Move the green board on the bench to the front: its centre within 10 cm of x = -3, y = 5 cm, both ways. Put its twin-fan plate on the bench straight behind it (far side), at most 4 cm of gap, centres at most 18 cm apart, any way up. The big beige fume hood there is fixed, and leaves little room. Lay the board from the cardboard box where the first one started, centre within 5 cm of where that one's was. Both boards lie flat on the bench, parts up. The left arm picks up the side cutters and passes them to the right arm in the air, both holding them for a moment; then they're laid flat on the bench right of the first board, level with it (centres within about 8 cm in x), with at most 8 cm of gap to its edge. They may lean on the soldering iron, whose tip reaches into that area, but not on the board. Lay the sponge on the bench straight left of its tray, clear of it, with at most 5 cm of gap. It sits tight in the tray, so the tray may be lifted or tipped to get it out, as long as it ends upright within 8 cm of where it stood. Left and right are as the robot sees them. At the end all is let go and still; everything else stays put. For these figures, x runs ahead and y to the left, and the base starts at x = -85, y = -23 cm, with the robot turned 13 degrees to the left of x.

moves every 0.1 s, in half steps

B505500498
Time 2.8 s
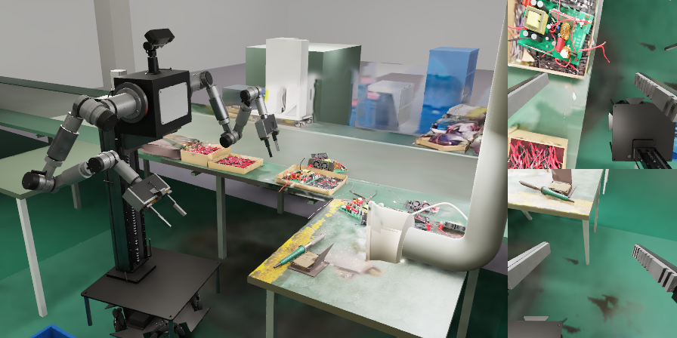C520 R435669588573561470463499407092e313649621 L524668770528595490463501407092e474653798 E500550

L500498494 B510499498
L500498494 B515499497
B517499497
B518499497
L500498496 B518499497
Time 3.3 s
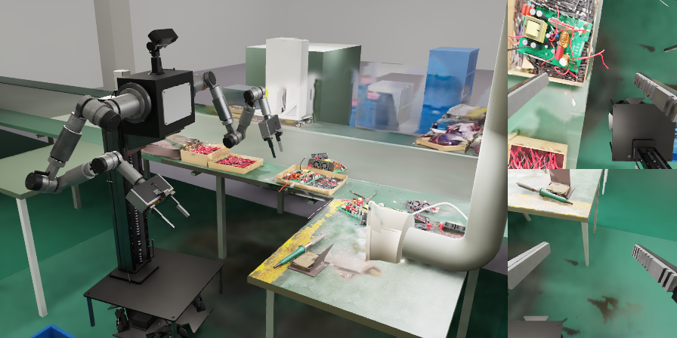C520 R439670586573561470462499407092e317649620 L529668767528595490462501408092e479653796 E500550

B518499497
B518498497
B518498497
B518498497
B518498497
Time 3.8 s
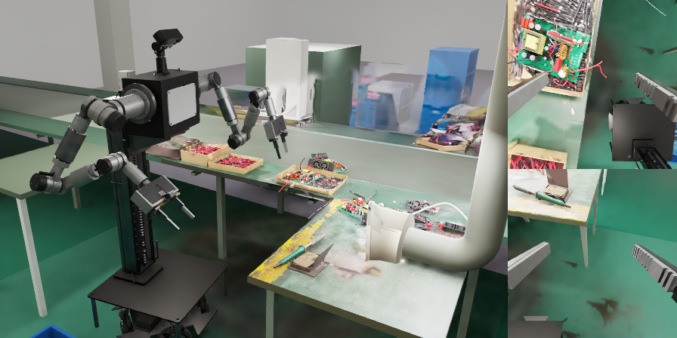C520 R443670583573561469462499408092e322649618 L535668763528595490461501408092e485653792 E500550

B518499497
B518499497
B518499497
B518498497
B518498497
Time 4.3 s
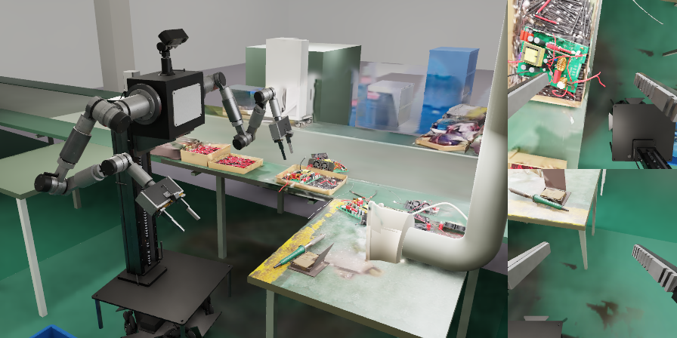C520 R448670580573561469461499408092e327649616 L541668760528595489461501408092e491653789 E500550

B518498497
B518498497
B518499497
B518499497
B518499497
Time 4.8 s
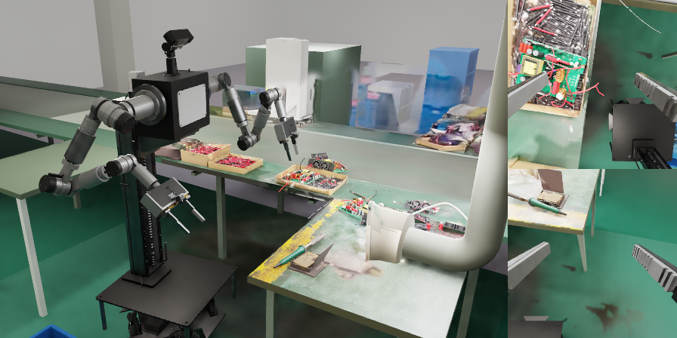C520 R453670577572561468460499408092e332649614 L547668756528595489460501408092e497653786 E500550

B518498497
B518498497
B518498497
B518499497
B518499497
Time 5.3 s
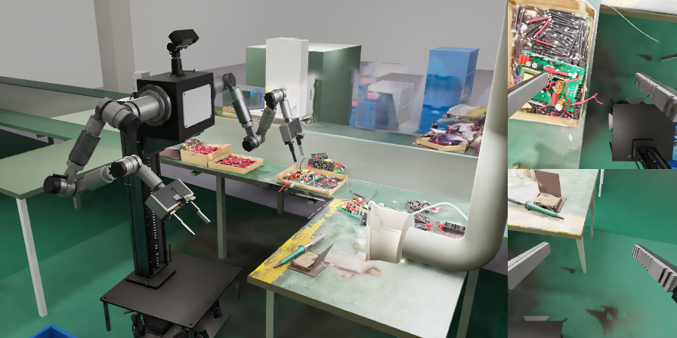C520 R457670574572561467459499409092e337649612 L553668752528595489459501409092e504653782 E500550

B518499497
B518498497
B518498497
B518498497
B518498497
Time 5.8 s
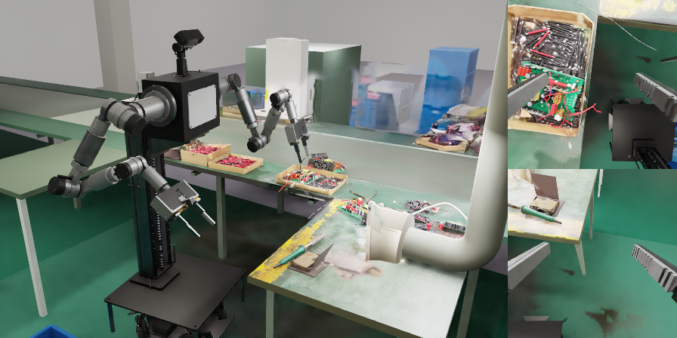C520 R462669571572561467459499409092e342649609 L559668748528595489458501409092e510653779 E500550

B518499497
B518499497
B518499497
B518498497
B518498497
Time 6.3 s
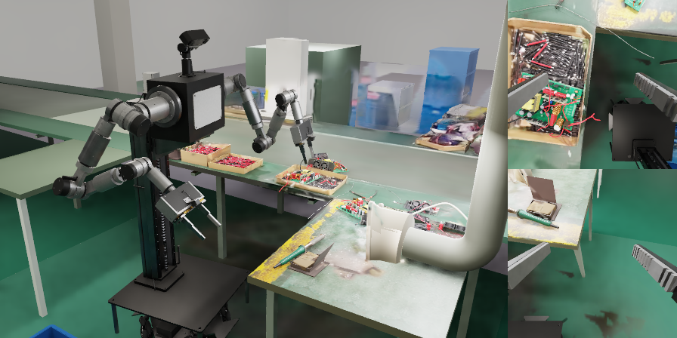C520 R467669568572561466458499409092e347649607 L565668744528595489458501409092e516653775 E500550

B518498497
B518498497
B519499497
B518499497
B518499497
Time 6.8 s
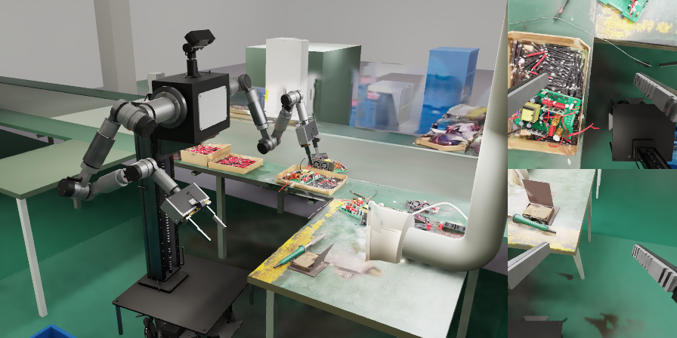C520 R471669564571561466457499410092e352649605 L571668740528595488457501410092e522653772 E500550

B518498497
B518498497
B518498497
B518498497
B518499497
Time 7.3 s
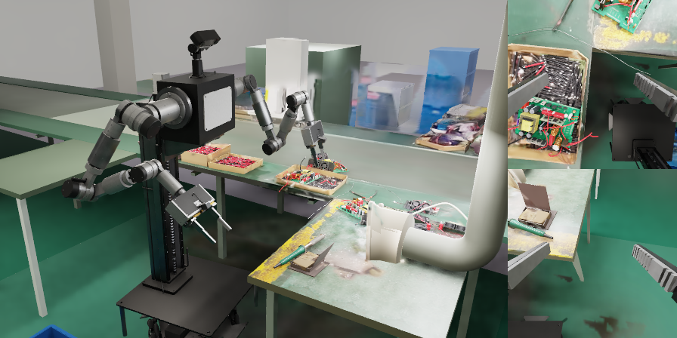C520 R476669561571561465457499410092e356649603 L577668736528595488456501410092e528653768 E500550

B518499497
B518499497
B518498497
B518498497
B519498497
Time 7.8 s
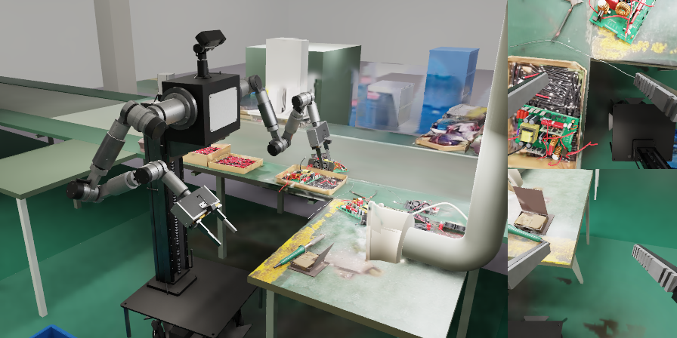C520 R480669558571561465456499410092e361649600 L583668732527595488456501410092e534653764 E500550

B519499497
B519499497
B518499497
B518498497
B518498497
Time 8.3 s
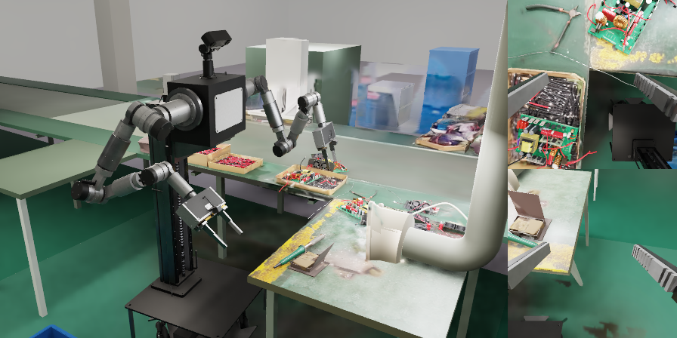C520 R485669555571561464455499411092e366649598 L589668728527595488455501411092e541653761 E500550

B518498497
B518498497
B518499497
B518499497
B518499497
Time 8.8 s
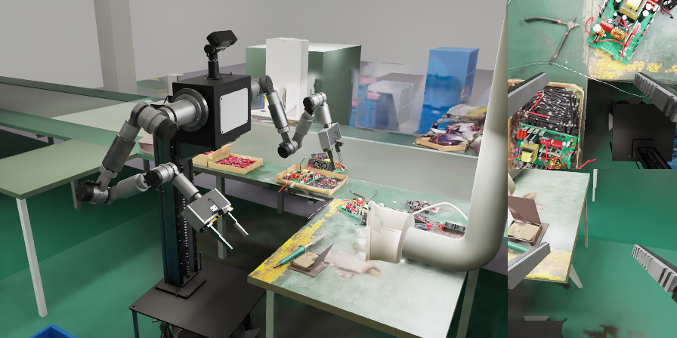C520 R489669551570561464455499411092e371649595 L595668724527595488454501411092e547653757 E500550

B518498497
B518498497
B518498497
B518499497
B518499497
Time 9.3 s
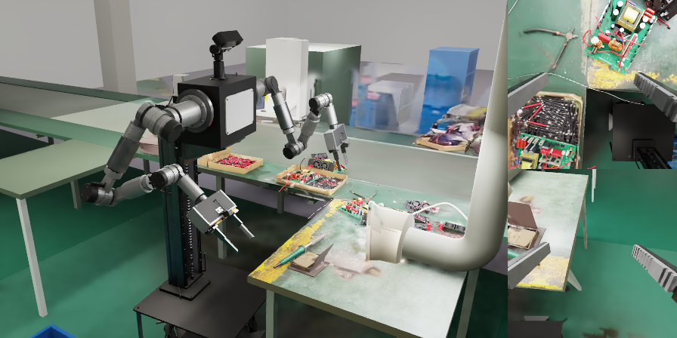C520 R494669548570561463454499411092e376649593 L601668720527595487454501411092e553653753 E500550

B518499497
B518498497
B518498497
B518498497
B518499497
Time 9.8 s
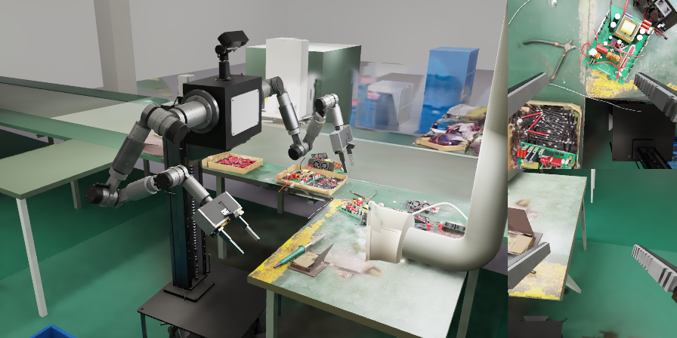C520 R498669545570561463453499412092e381649591 L606668716527595487453501412092e559653749 E500550

B518499497
B518499497
B518498497
B518498497
B518498497
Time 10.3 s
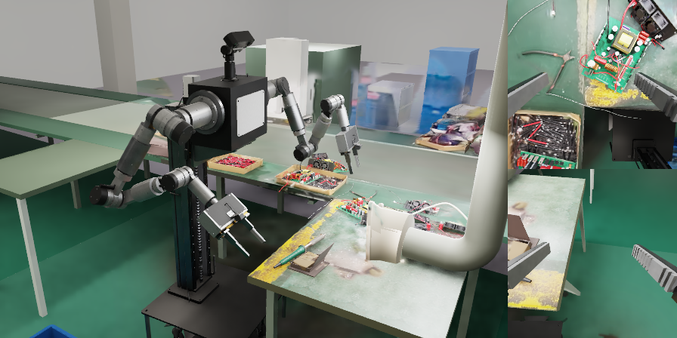C520 R503669541569561462453499412092e385649588 L612668712527595487452501412092e565653745 E500550

B518499497
B518499497
B518499497
B518498497
B513498498
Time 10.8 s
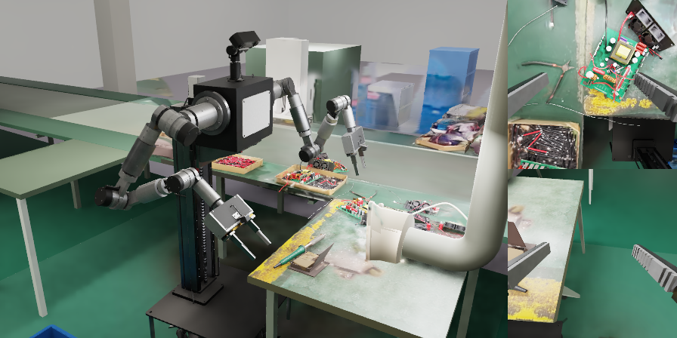C520 R507669538569561461452499412092e390649586 L618668708527595487452501412092e570653742 E500550

B509499499
hold
hold
hold
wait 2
L505520470497520499500
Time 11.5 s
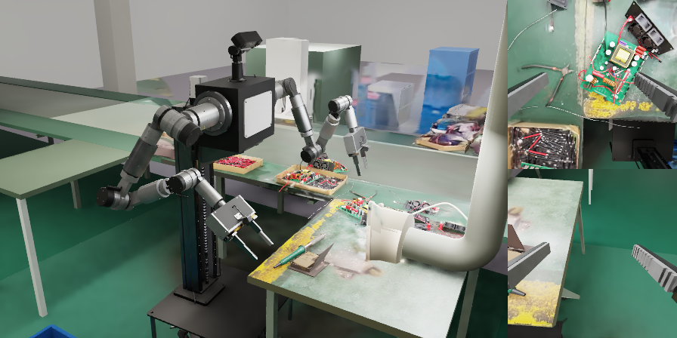C520 R508669537569561461452499412092e391649585 L619669705527595485449501414092e572653741 E500550

L511538440496540497500
L513554418496552497500
L516564403495562498500
L516566398495564498500
L516564398495564498500
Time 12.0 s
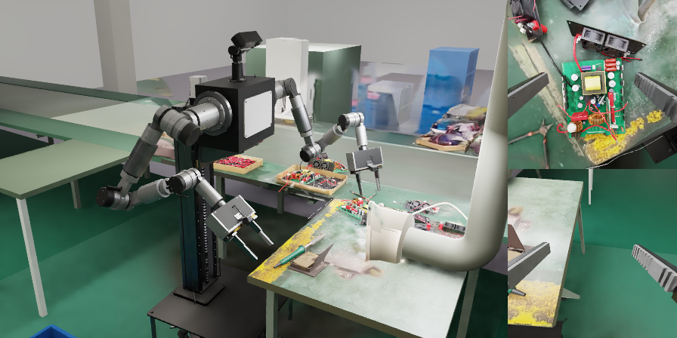C520 R508669537569561461452499412092e391649585 L623685680515594469411499455092e572653745 E500550

L513550418496552497500
L512538437496538497500
L507518467497520499500
L502502495
hold
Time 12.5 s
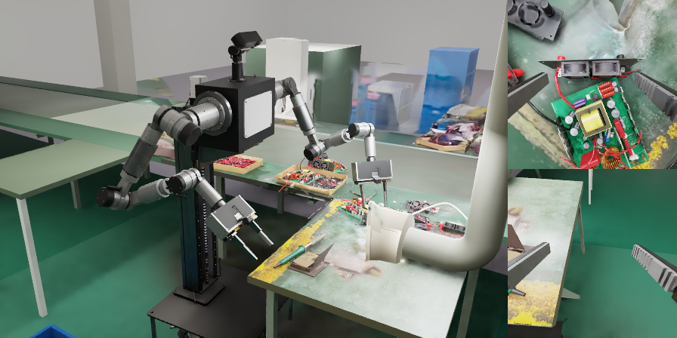C520 R508669537569561461452499412092e391649585 L625692669508593464403500478092e576650743 E500550

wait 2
L503526489500496500500
L506552481
L505550484
L503538485
L501520490500498500460
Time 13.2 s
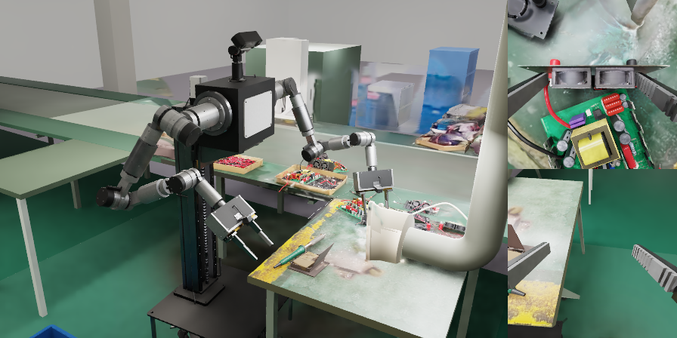C520 R508669537569561461452499412092e391649585 L627701666509593464403500475088e574652742 E500550

L499504498500498500460
L500500500500500500460
L500500500500500500460
L500500500500500500460
L500476500
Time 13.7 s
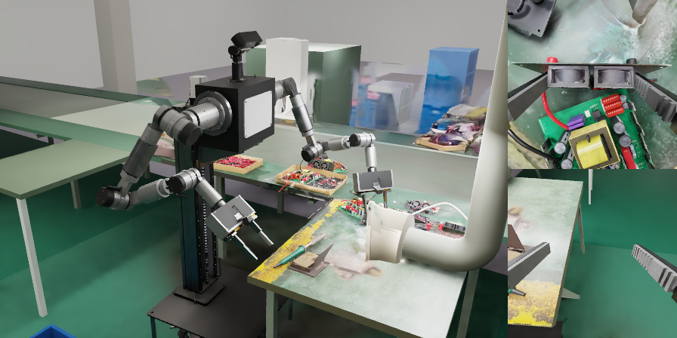C520 R508669537569561461452499412092e391649585 L626701666509593464403500475083e574651741 E500550

L501450497
L502440499
L501438502
L500466500
L502492499
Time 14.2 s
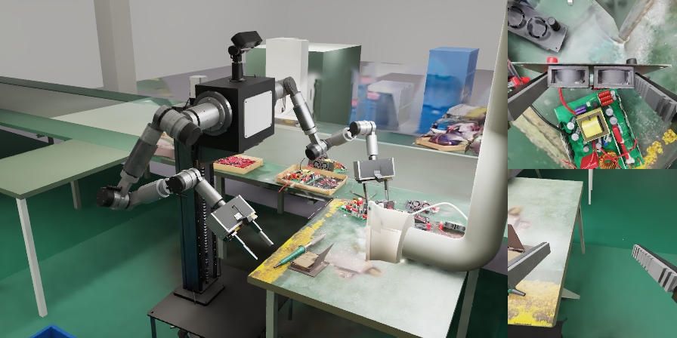C520 R508669537569561461452499412092e391649585 L626689666510593464403500475083e577649739 E500550

hold
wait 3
L466500500496482497490
L432498500494466497490
L402506491489454497490
L389506483487444493490
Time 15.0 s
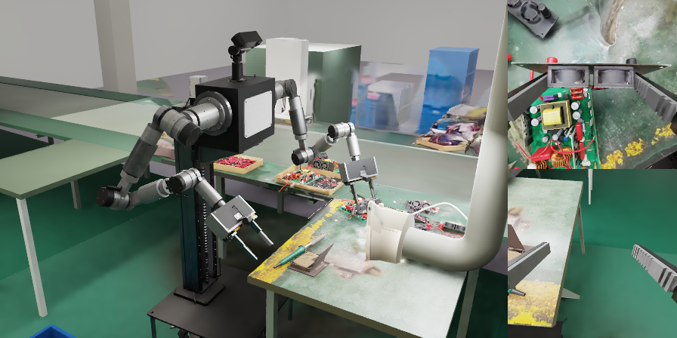C520 R508669537569561461452499412092e391649585 L611688664524590463415501447083e561658737 E500550

L401514447486450491490
L426518413486456487490
L435516401486460487490
L441516398486462487490
L474534409489474488490
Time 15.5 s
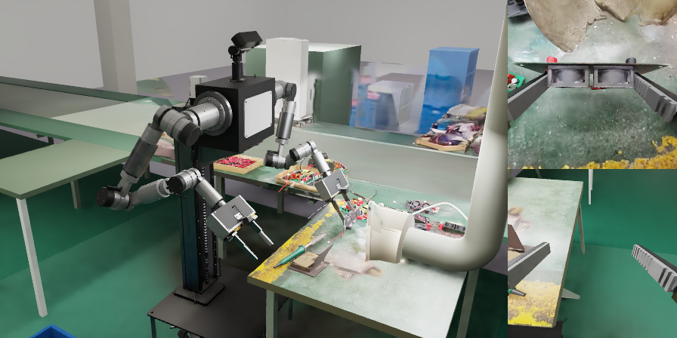C520 R508669537569561461452499412092e391649585 L593694641548581467443500418083e533663724 E500550

L505548420492486489490
L516544453496492493490e486492478
L514536479e493496490
L508520494500500500514
L500504500500500500510
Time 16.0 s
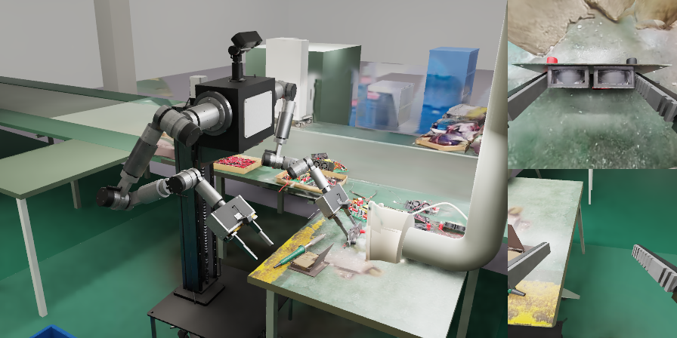C520 R508669537569561461452499412092e391649585 L595703632553578467448500415089e530662720 E500550

L500500500500500500507
hold
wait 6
L482474512
L463446524502504499500
L478452539509532500494
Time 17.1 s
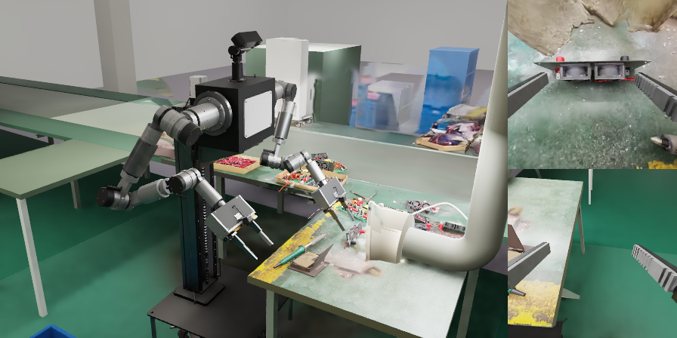C520 R508669537569561461452499412092e391649585 L591696635551579465442502419092e530663722 E500550

L498464551514558501494
L512476555514562501491e570508558
L518484550516564500493e584500555
L519486549516564500491
L521484548516564500493
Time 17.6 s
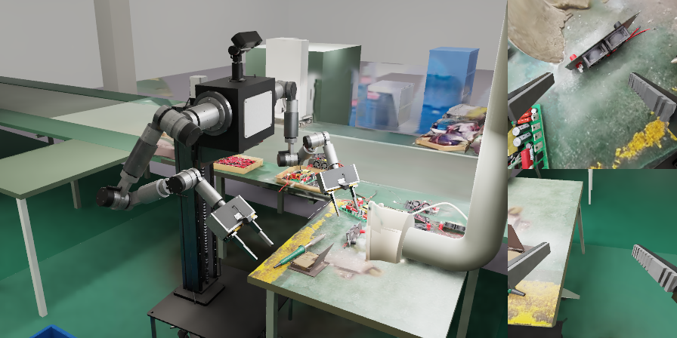C520 R508669537569561461452499412092e391649585 L594690649524585454406510469079e551662737 E500550

L525486550516564500491
L529486555516564500493
L536490558516564500491
L545492558516564500493
L553496560516562500491
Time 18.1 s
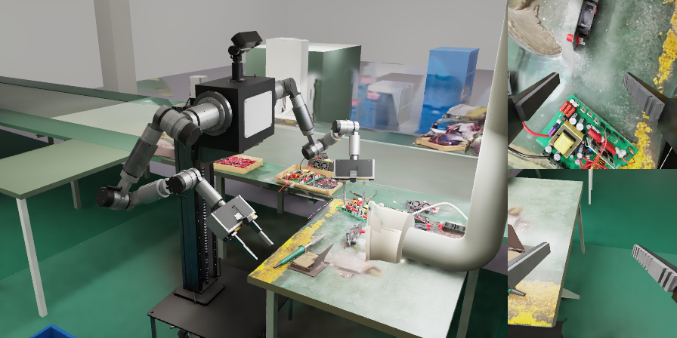C520 R508669537569561461452499412092e391649585 L603688664496592462406509533067e578649748 E500550

L559498564516562500493
L560500565516564500492
L560498565516564500494
L551512552513550500494
L540528540509536500495
